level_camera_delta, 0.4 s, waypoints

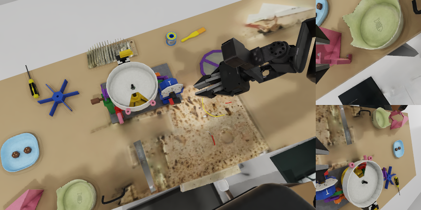R 121 541 256, -72 69 -4, -8 -2 100, 17. L -332 688 -100, -41 90 13, -24 3 -97, 32. Camera 822, 0 93 36, 100 0 0

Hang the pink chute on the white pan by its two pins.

R500500499500500500501 L493524483497504507501
